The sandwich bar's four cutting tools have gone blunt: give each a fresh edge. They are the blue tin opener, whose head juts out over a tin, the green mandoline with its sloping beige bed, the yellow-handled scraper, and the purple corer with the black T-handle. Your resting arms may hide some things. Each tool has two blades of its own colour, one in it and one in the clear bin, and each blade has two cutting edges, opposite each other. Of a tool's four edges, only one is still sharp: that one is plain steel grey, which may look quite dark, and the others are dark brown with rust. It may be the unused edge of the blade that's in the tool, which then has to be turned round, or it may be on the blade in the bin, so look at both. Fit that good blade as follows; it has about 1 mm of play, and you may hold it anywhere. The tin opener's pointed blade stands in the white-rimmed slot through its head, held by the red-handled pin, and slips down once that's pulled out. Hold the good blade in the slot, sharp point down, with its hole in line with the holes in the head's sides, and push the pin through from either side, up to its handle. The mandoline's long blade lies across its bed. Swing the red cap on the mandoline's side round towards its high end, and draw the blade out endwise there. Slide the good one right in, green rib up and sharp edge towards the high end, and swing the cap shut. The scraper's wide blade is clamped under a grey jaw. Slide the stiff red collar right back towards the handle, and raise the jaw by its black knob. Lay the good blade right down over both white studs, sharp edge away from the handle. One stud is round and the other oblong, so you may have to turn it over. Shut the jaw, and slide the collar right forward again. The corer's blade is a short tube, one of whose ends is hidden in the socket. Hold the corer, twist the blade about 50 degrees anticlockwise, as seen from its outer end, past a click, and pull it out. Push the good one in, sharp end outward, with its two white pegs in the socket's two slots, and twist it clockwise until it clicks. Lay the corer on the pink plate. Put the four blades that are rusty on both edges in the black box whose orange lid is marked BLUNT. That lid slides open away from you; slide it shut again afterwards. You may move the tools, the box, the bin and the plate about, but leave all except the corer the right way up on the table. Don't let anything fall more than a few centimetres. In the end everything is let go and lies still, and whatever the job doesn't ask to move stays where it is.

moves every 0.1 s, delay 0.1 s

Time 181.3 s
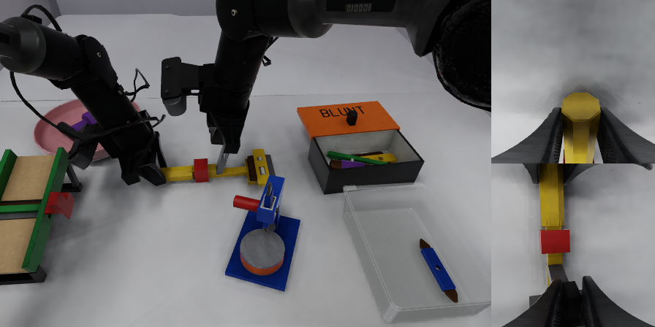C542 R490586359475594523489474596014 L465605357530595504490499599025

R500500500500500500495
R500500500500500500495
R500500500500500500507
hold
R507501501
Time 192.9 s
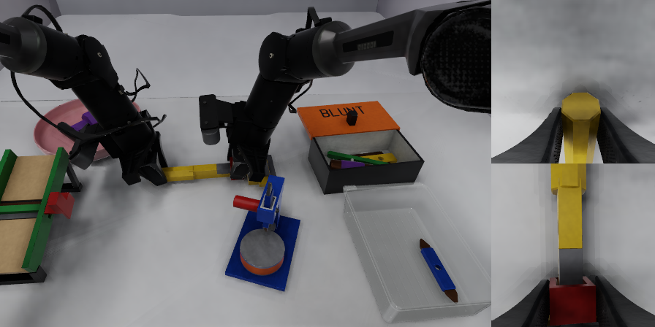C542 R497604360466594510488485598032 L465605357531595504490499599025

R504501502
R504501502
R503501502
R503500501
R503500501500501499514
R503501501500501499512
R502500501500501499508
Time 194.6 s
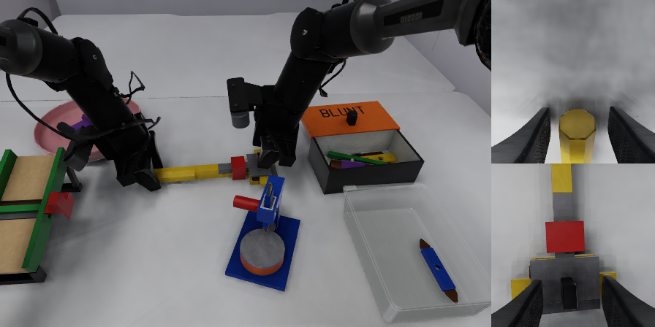C542 R510597362469594511490485598043 L462606357530595504488500599043

R518472487499500505500 L507497500
R511469480499503508500 L506497501
R504467472498506511500 L504497501
R498469472498506512500 L503497502
R492470469498507514500 L499492502
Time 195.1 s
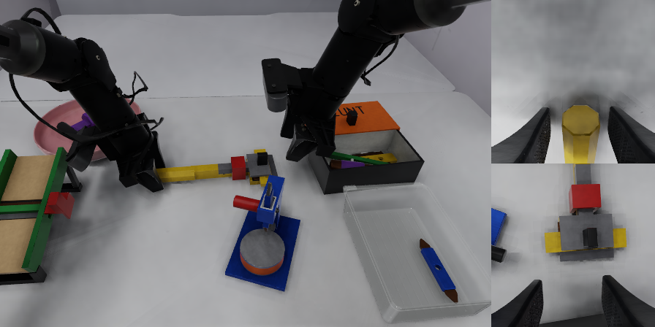C542 R520587354465593510493487599043 L464606356530595503490500599043

R488471467499509515500 L496486502
R486471466499510516500 L494482501
R485473464499511517489 L491477503503501501500
R485476463499511518489 L488475503505502502500
R486479466499511517494 L485476503505502503500
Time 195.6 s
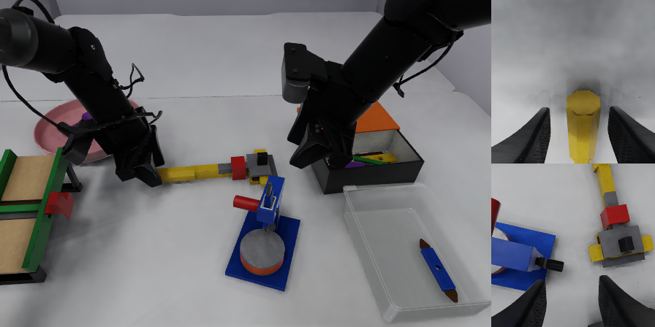C542 R519578339452587511507491599036 L463601356530595504491499600043

R487483465499511517500 L483481502507506506500
R487486463498512518500 L482485501509508508500
R488489470499510515500 L483490501508508508500
R488491474499510514500 L482492504511510509500
R489493476500509513500 L481493508514513510500
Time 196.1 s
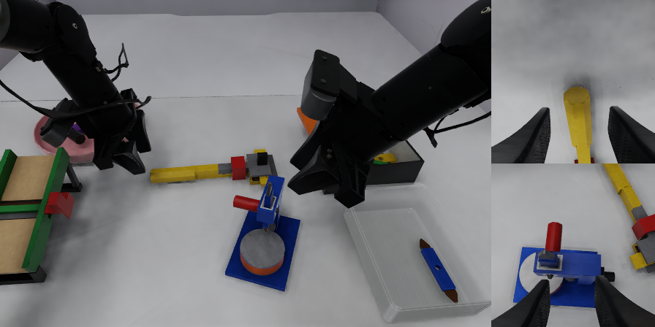C542 R517574324438577515521498598033 L458594356524597509500491600043

R490494484500507510500 L480492510516515512491
R491494493501504506500 L480492511516517513491
R492493500501502504500 L482491511516517513495
R493493501501501503500 L484491511516518513500
R493494500501501503500 L486490511516518513500
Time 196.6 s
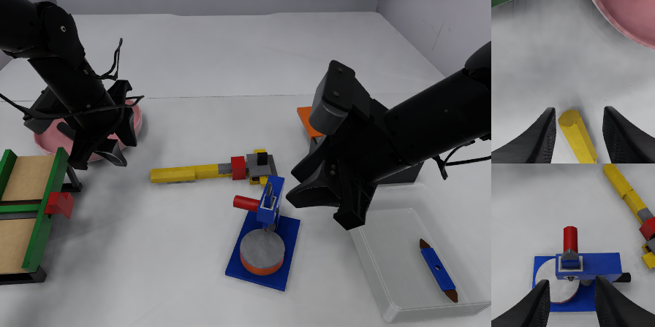C542 R517574319434573519528500596033 L452592357514597521521476595035

R493494500501501503500 L487489511515518513500
R495495500 L488488511515519513500
R497497500 L490488511515519513500
L492488511515520513500
L494488511514520513500
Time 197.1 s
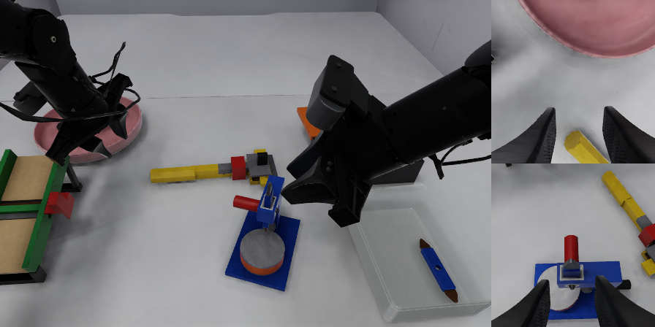C542 R515572320432571521529499596033 L447589360505593535548467581035

L495487510514520512500
L497486510514520512500
L499486509514521512500
L501486509513521512500
L503487508513521512500
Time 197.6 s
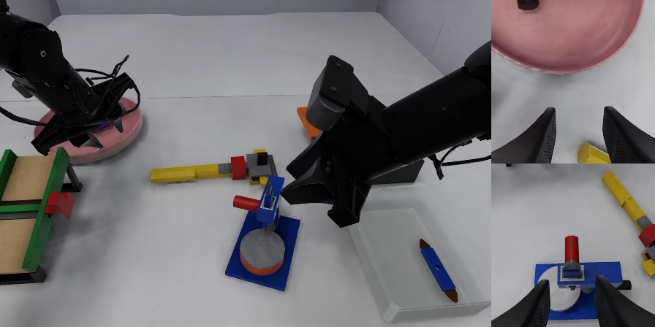C542 R515572319432571521529499596033 L445586363502587549575466556035

L505487508513521512500
L507487506513522512500
L509487506512522511500
L511487505512522511500
L513488503512523510500
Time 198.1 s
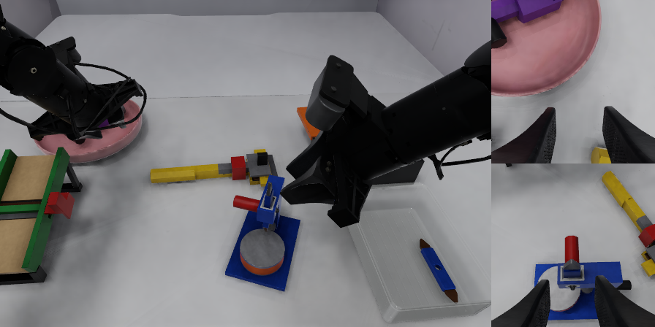C542 R515572319432571521529499596033 L447583364505580560592474528035

L514488502512523510500
L515489501511523510500
L517489500511522510500
L517489499512522510500
L518489499512522509500
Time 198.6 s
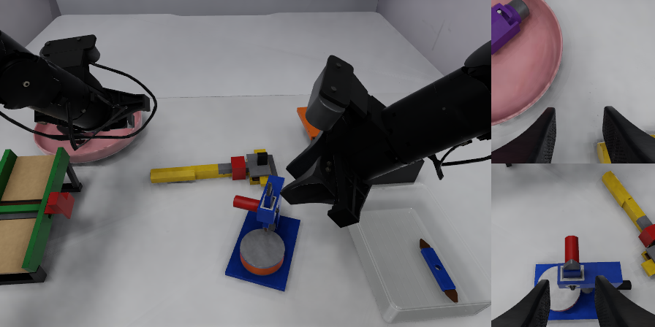C542 R515572319432571521529499596033 L452581364513574566599486495035

L518489499512522510500
L518489498513522510500
L518489497513522510500
L518489496513522510500
L519489496513522510500
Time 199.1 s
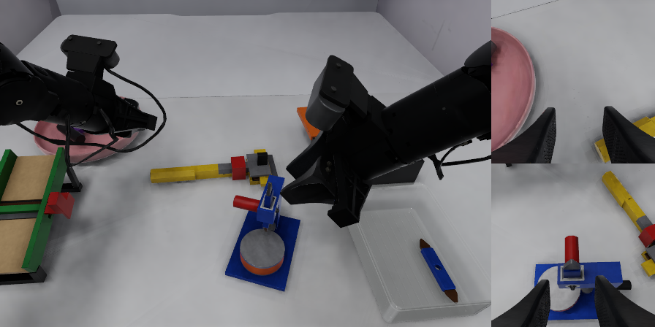C542 R515572319432571521529499596033 L458579362523567570594503466035

L520489495514522510500
L521490493514522509500
L522491492514522509500
L523491490513522508500
L524492488513522508500
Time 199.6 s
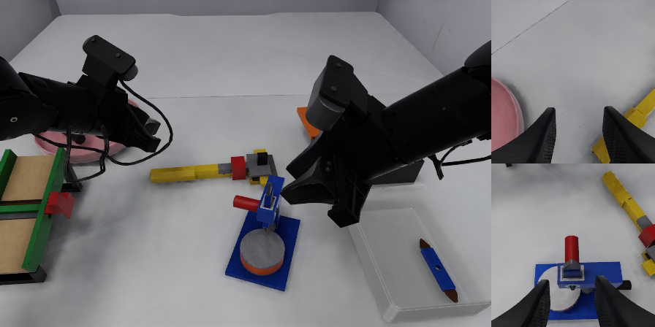C542 R515572319432571521529499596033 L464577360535561571578522442035

L525493486513523507500
L525494484513523507500
L525495483512523506500
L526496480512523506500
L527497479512523505500
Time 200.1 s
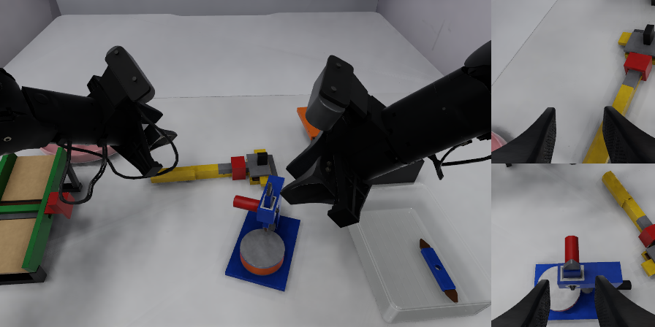C542 R515572319432571521529499596033 L473577354549556567554540426035

L527498476511524505500
L526499475511524504500
L525501472510524504500
L525503470510524503500
L525505468509525503500
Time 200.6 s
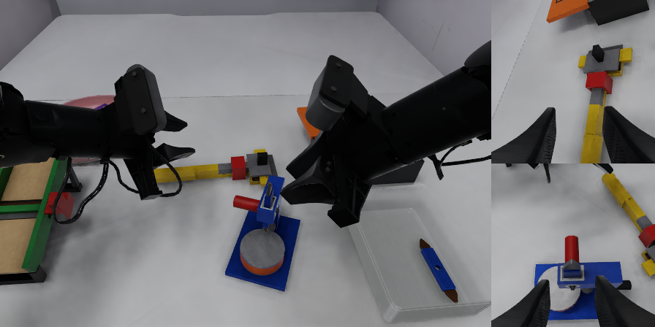C542 R515572319432571521529499596033 L482576345565551557525555421035

L524506466509525502500
L523507463508525501500
L521506464507523501500
L516505473505517500500
L513505477504515499500
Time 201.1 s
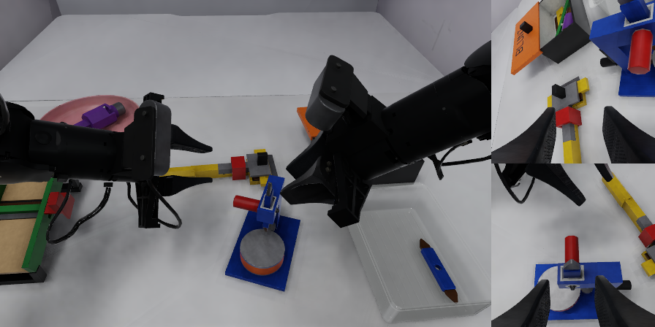C542 R515572319432571521529499596033 L490578333578548540498566425035

L510505479503513499500
L509505479502513499500
L508504481501511499500
L507503485500508498500
L506503486500507498500
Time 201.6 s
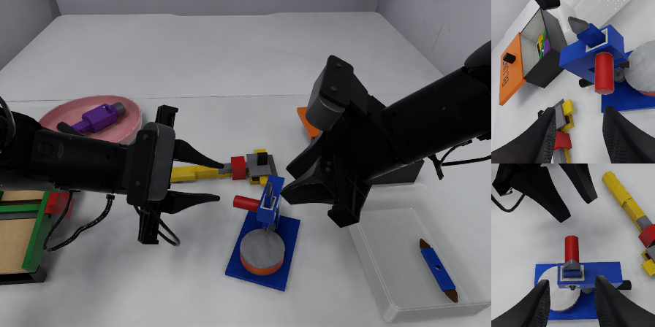C542 R515572319432571521529499596033 L494580327583547530486569429035

L506504487500507498500
L506504486500507498500
L506504486500507499500
L505503487500507499500
L504502490499505498500
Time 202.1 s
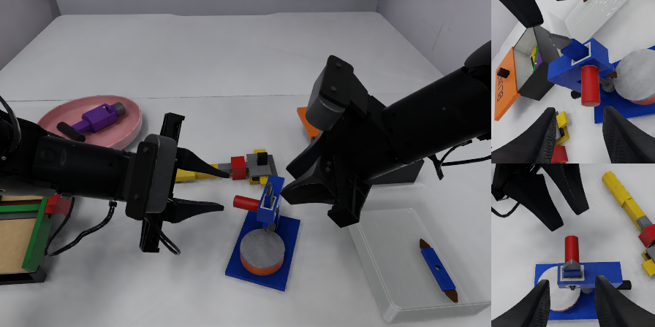C542 R515572319432571521529499596033 L495581324585547525481571432035

L503502492498504498500
L502501494498502498500
L502500495
L501500496
L501500496
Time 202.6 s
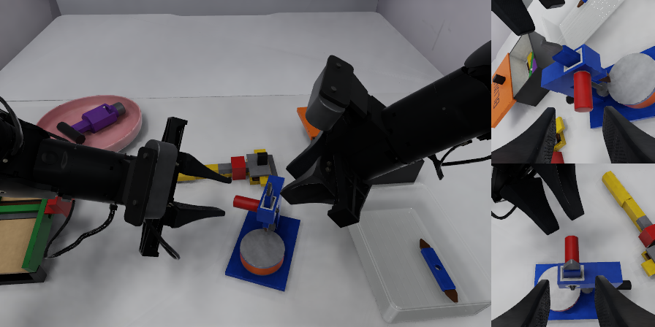C542 R515572319432571521529499596033 L496581323586546522479571433035

L501500497
L500501498
L500501498
hold
hold
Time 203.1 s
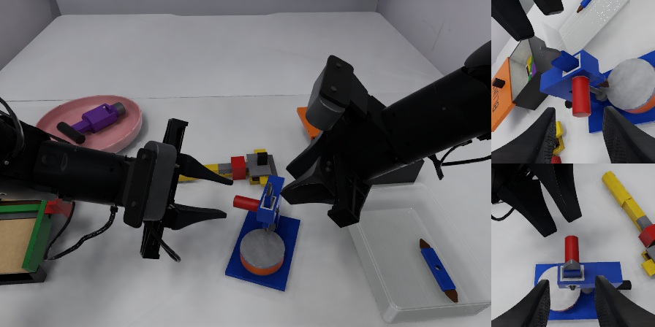C542 R515572319432571521529499596033 L496581322587545521479571432035

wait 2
R493505501 L505502502
R486510503 L509505502
R487510503 L515507504
R493507503 L518506507
R497503503 L518505509
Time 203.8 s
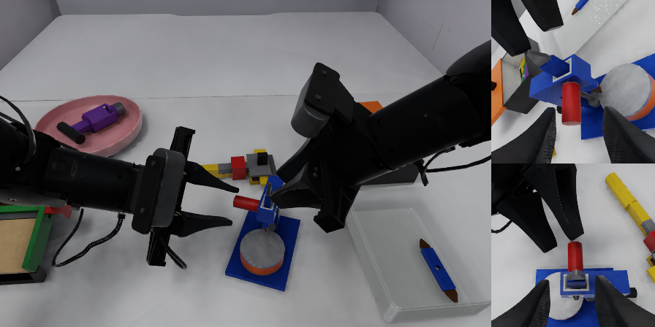C542 R512574320432570521528499596033 L499584321587546519479569431035

R499502502 L516506509503499501500
R499501502 L512504509503499501500
R499502502 L509503508503499501500
R499501502 L506500508
L503499507
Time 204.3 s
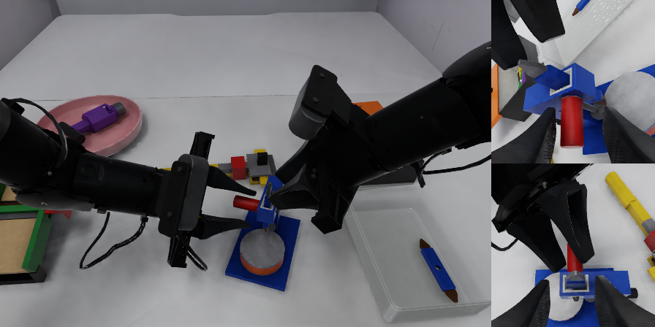C542 R512575320432571521529500596033 L504586322587546519479569431035

R499499501 L502499506
R499498501 L502499505
L502499506
L502499505
L501499505502500500465
L500499503501500500465
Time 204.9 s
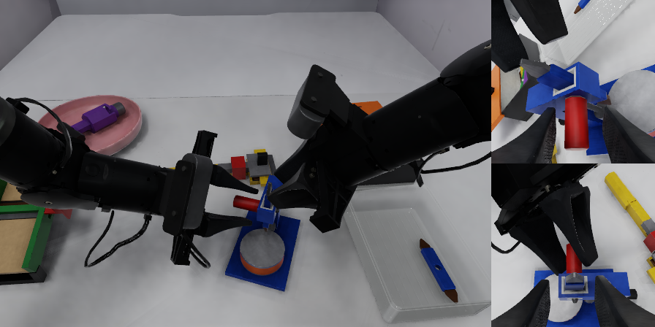C542 R511575320432571521529499596033 L504586323587546520479570432027

L500499501501500500481
L500500499500500500486
L500500499500500500486
L499500500500500500486
hold
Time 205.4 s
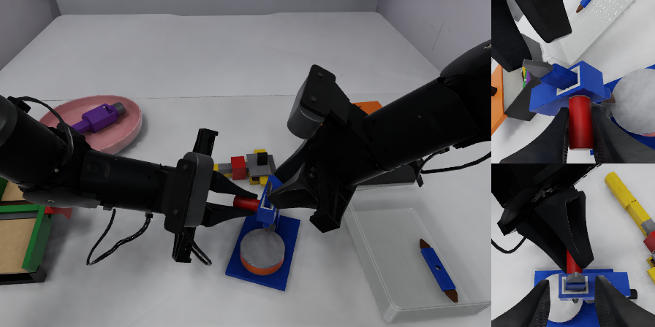C542 R511575320432571521529499596033 L505586323587545521479571433015

hold
R497504501
R494506502
R495506502
R495506502
R495506502
R494507502
R495506502
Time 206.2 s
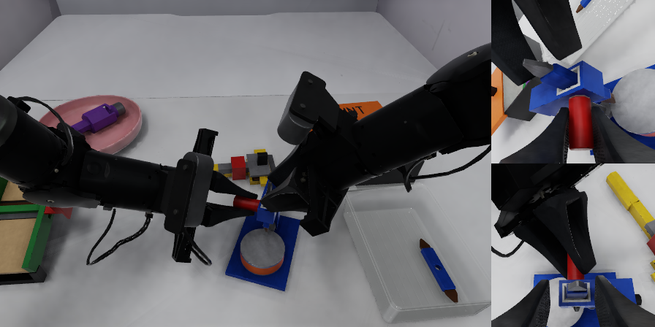C542 R509577320432571521529499596033 L505586323587545521479571433015

R495505502
R496505502
R497504502
R498502501
R499501501
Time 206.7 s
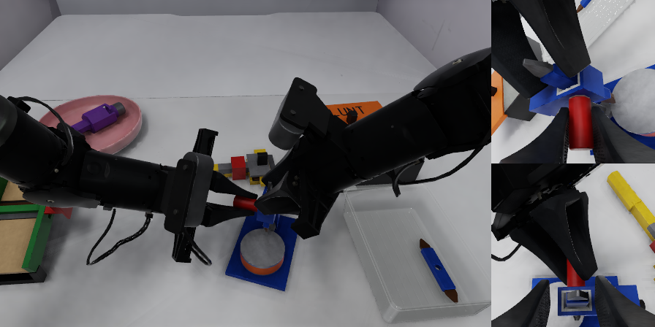C542 R508579321432571521529499596033 L505586324587545521479571433015

hold
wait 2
R500501500499500500467
R500501500499500500467
R500500500500500500482
R500500499500499500484
